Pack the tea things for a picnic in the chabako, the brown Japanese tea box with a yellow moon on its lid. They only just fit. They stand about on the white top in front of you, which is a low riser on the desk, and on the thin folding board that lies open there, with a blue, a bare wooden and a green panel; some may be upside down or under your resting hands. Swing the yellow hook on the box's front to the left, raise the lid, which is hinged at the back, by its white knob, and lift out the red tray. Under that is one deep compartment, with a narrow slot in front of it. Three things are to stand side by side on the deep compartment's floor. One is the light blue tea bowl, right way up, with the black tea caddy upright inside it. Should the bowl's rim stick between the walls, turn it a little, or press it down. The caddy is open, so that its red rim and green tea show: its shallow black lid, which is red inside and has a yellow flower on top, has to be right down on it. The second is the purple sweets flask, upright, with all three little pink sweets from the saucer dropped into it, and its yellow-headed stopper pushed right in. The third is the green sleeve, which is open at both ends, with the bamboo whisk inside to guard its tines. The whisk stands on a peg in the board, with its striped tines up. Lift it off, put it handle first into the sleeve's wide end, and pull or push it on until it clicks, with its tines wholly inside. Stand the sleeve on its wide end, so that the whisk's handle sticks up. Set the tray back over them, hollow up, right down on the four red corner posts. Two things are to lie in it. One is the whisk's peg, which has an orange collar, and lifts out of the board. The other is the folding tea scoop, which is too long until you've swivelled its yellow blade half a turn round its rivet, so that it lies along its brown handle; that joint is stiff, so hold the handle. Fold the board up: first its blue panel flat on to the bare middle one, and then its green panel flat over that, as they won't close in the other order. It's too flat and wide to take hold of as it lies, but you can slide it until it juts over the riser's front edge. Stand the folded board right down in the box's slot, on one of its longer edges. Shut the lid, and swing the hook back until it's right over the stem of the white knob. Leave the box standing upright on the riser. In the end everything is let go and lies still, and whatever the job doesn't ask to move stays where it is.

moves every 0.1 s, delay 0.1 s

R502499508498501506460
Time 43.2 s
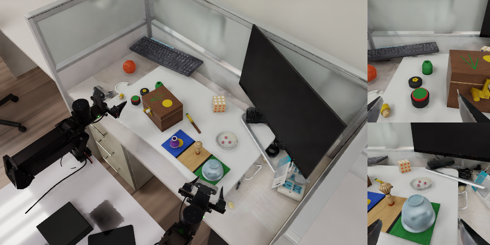C553 R525736365542511590590508457088 L430733465567507574574497433088

R505498516495501511460
R511491529492504519460
R515487540489506524468
R518490550483510526481
R519496554477513526493
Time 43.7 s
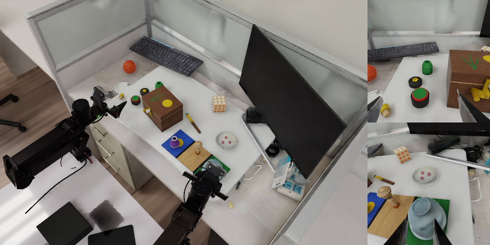C553 R528735379538538584584525451027 L430733465567507574574497433088

R518509555472515525500
R517518553470515523500
R516530550468515521500
R516536549468515518500
R513537541470514513500
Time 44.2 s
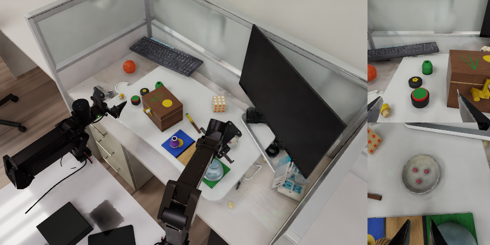C553 R538740409529582549561524424023 L430733465567507574574497433088

R511534533472512509500
R508523520478508505500
R505516509484506502500
R502505500491504500500
R500500496495502499500
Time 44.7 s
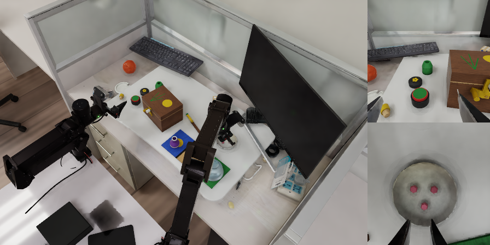C553 R542753424522596515548503412023 L430733465567507574574497433088

R500498495
R501499497
R501499497
R501499497
R500499498
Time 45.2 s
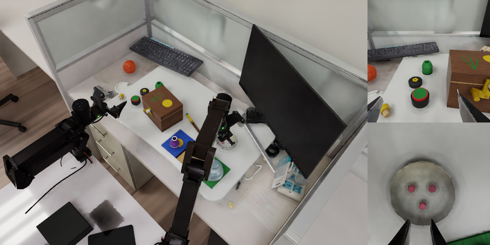C553 R542753424523597512547500412023 L430733465567507574574497433088

hold
hold
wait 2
R502507501
R503512502
R503515503
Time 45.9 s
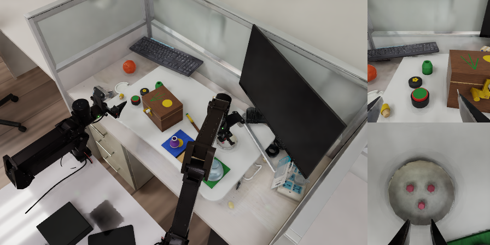C553 R542754424523597512547499412023 L430733465567507574574497433088

R503512502
R503510502
R503509502
R503509502
R502509501
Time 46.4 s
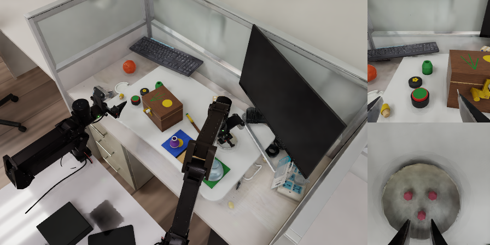C553 R543759424523597512547499412023 L430733465567507574574497433088

R502507501
R502506501
R502506501
R501505500
R501504500
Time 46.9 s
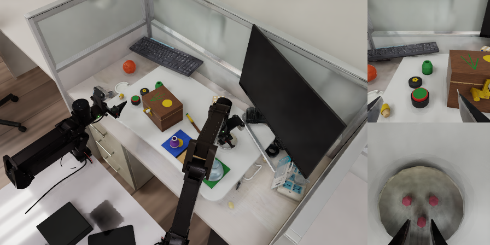C553 R544761425523597512547499412023 L430733465567507574574497433088

R501503500500499500483
R501502500500499500483
R501502500500499501492
hold
hold
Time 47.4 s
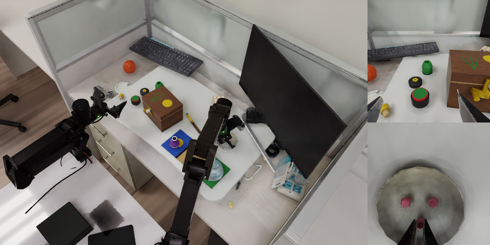C553 R544762425523597512547499412009 L430733465567507574574497433088

hold
hold
R498501501
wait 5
R499492500
R498483499
R487470497499494499500
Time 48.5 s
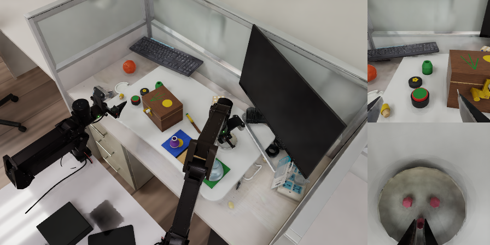C553 R544761425522597512548501412009 L430733465567507574574497433088

R475462496499489498500
R460454495500483498500
R453451494500480499500
R447459493500477499500
R443468491500475499500
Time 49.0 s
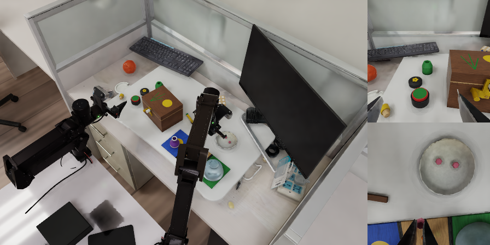C553 R527744424518597517567500426009 L430733465567507574574497433088

R440486492500473498500
R439500493500472498500
R447509496501476498500
R456510498502479498500
R471506500503486498500
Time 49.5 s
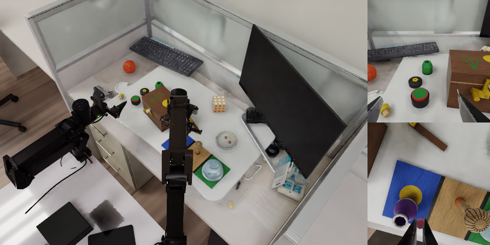C553 R498743421510597521592500460009 L430733465567507574574497433088

R481502500503490499500
R493498501503495499500
R499495501
R502495501
R502495500
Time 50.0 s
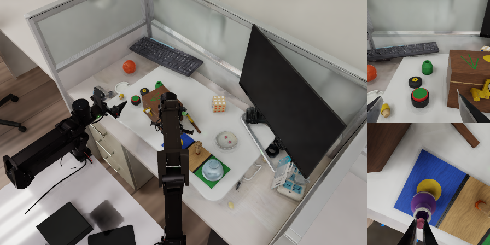C553 R490746421507597523596500472009 L430733465567507574574497433088

R502495500
R502494500
R502496501
R502498501
R502498500
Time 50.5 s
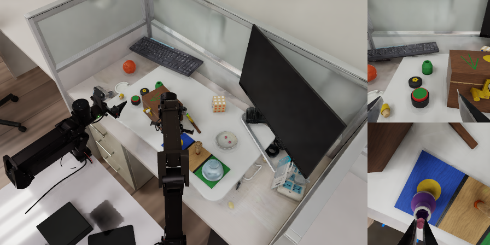C553 R490745421507597524596500472009 L430733465567507574574497433088

R501498500
R501499501
hold
hold
hold
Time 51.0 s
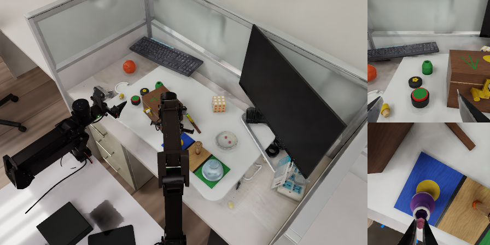C553 R491744421508596525596500471009 L430733465567507574574497433088

hold
R500503500
R499506500
R499508500
R499507500
R500505500
R500503500
R500502499500501500508
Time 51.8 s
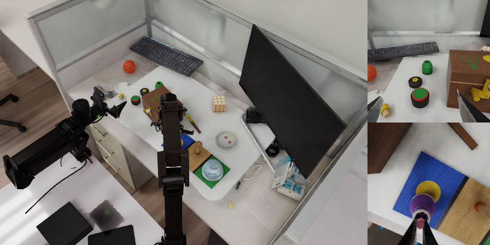C553 R491746421508596525596500472009 L430733465567507574574497433088

R500502499500501500508
R500501499499500500506
hold
hold
hold
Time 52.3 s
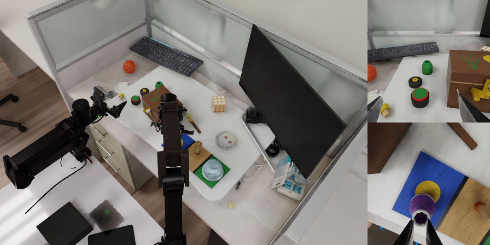C553 R491746421508596525596499471016 L430733465567507574574497433088

hold
hold
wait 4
R503493501500499500506
R508486501500498500506
R527482500498494500500
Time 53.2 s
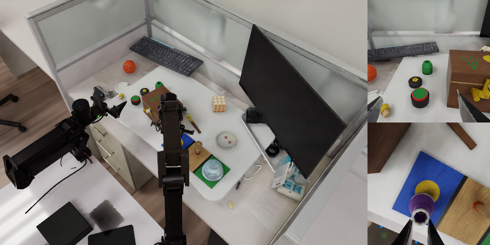C553 R491745421508597525596499472020 L430733465567507574574497433088

R543483499497489500500
R558485499496485500500
R562485500497482500500
R562497500498480501500
R561508499498479501500
